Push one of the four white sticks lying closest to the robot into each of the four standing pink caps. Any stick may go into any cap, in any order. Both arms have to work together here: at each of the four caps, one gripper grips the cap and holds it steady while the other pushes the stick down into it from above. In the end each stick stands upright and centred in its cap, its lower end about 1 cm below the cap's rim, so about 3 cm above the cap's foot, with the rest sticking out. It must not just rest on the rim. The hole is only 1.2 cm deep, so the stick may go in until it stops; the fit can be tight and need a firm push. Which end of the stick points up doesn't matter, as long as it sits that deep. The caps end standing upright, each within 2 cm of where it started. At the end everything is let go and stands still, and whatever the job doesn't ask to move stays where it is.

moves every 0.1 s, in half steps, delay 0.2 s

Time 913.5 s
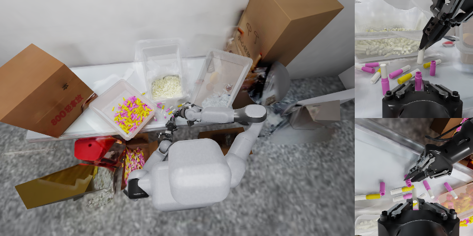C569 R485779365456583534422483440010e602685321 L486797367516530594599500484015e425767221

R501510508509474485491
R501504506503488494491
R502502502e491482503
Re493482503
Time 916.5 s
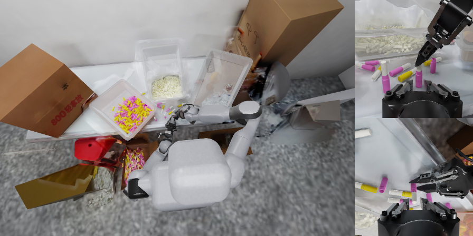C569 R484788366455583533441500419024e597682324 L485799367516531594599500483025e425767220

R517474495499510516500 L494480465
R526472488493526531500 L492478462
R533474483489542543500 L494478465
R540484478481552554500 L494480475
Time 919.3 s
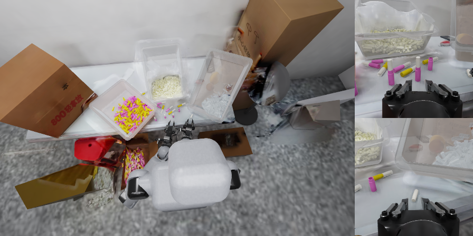C569 R523796360518550585598499480027e584767247 L484795356516530594599500483027e421763212

R504498503
R504498503
hold
hold
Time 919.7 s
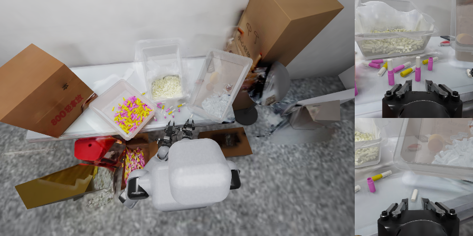C569 R523796361518550585598500479027e584767247 L484795356516530594599500483027e421763212

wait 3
R500508512
R502516523
R507520530
R507522530e482506499
R505516521e481506493
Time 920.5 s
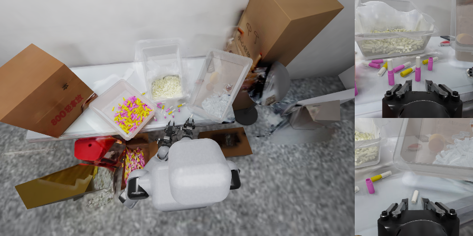C569 R523798364517550585598501480027e584767248 L484795356516530594599500483027e421763212

R505514509
R501508504500500498473
R500502502500500498473
R498500500500500500483
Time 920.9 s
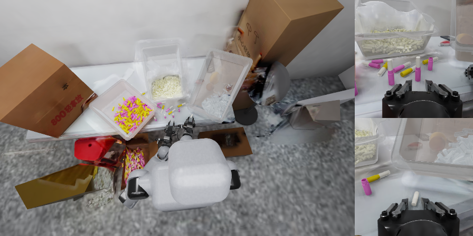C569 R524800367518550585598500479022e582768248 L484795356516530594599500483027e421763212

R498500500500500500492
R498500500500500500492
R498500500500500500492
R498494498
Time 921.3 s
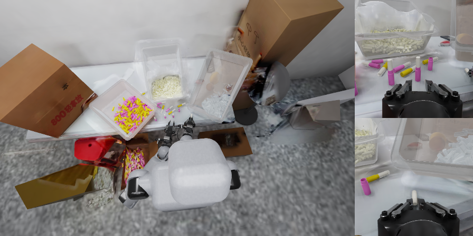C569 R524801367518550585598500479009e582768248 L484795356516530594599500483027e421763212

R498490498
R497478495501490492492
R493470493500478486492
R491460494503456468492
R485456495504438454492
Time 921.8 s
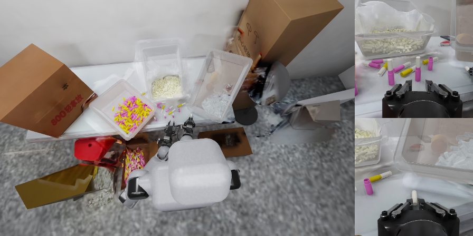C569 R524798367515550585599496484009e586766249 L484795356516530594599500483027e421763212

R484462499507424442492
R479462505511416435492
R483468507517416432492
R476468510521416435492
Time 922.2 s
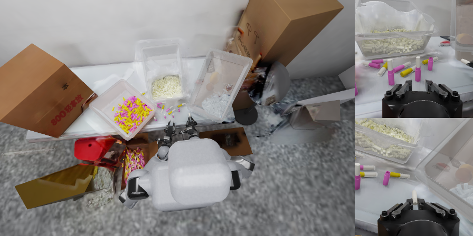C569 R520791366490546588587462530009e607753259 L484795356516530594599500483027e421763212

R478478513525418433492 L504500501
R479478517529422436492 L506498503
R481484519531426436492 L515498505
R480482523533428436492 L521498508
